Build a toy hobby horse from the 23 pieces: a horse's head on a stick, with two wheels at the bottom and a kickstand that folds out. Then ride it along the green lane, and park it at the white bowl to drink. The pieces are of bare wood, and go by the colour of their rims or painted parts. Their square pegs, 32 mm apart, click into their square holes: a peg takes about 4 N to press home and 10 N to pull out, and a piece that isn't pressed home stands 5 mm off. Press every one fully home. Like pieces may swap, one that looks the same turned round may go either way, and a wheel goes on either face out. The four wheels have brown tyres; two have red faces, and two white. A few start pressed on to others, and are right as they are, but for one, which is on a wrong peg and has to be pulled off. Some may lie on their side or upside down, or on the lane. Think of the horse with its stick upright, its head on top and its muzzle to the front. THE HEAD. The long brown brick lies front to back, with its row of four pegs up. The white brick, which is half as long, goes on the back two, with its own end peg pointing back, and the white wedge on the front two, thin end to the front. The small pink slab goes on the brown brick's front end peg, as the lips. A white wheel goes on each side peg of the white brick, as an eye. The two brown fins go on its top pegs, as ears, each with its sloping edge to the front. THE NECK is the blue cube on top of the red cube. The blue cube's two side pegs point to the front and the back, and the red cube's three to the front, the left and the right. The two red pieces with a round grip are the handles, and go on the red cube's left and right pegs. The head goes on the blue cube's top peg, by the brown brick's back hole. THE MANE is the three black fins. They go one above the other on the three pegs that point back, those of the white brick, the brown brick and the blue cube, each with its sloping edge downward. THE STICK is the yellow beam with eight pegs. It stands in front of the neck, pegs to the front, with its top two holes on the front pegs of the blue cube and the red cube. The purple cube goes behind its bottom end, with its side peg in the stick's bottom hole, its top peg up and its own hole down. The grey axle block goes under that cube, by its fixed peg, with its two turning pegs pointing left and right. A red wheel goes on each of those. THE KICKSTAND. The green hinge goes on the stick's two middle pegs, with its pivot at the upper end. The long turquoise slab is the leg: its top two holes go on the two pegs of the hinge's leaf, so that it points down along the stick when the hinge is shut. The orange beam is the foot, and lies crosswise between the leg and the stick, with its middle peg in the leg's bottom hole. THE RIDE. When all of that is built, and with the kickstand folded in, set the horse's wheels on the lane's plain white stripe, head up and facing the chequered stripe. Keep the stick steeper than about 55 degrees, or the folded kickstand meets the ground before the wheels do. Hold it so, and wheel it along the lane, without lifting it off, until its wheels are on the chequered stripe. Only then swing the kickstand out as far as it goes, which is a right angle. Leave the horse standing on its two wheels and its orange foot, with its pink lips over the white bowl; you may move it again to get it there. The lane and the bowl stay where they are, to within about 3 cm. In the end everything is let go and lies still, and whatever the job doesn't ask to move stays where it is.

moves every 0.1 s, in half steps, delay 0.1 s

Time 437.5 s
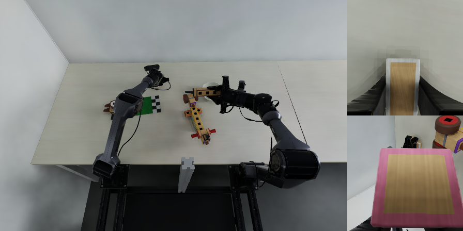C560 R538668376432545558504581442031 L471732438492588547599500516031

L500486500
L499472498
R498500497500498497490 L505444494499498498490
R493502493504494495490 L509416489498498497490
R489504481519480479490 L535408460492490479490
R484508467535466463490 L559416431488482462490
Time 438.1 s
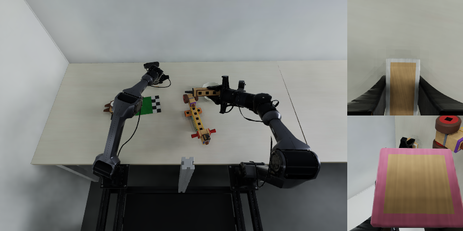C560 R538668376431545557507582444031 L472722437494589546598497518031

R482512457547454449490 L583430402481476449490
R482516451554450445490 L594442384476474446490
R485522447555448443490 L596444376471472445490
R487524448555446443490 L591440372469472446490
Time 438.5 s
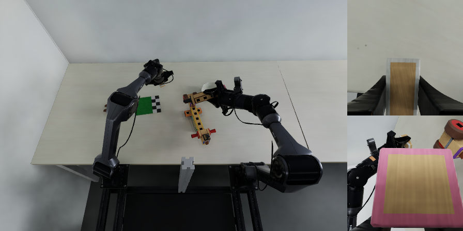C560 R534668369429548552542588476031 L486710422514592537590472534031

R489524449555446443490 L584436369467472447490
R490524451555444443490 L580434367467472447490
R494524453557444445490 L575432364463472448490
R496526453558444447490 L572430360461472449490
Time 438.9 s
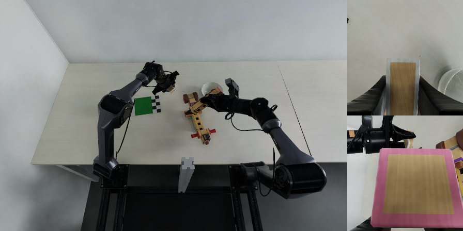C560 R532670362429553547565575513031 L497700404533590528574457551031

R498526455558444447490 L567428359460474450490
R498524455558442447490 L561428358458474451490
R502524457557442449490 L554428359455476454490
R503524459557442449490 L549428358453476455490
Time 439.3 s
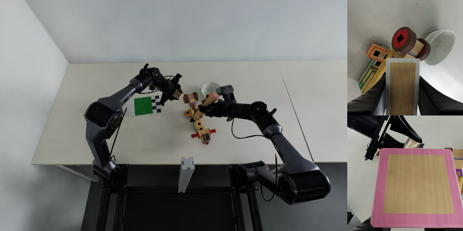C560 R531672355430557542570544556031 L508687383554582517551451571031

R503526459557442449490 L541428358450478454490
R504524460558442451490 L537428359449478455490
R506524464555444453490 L530432366448480458490
R508524467552444456490 L526436374451482461490
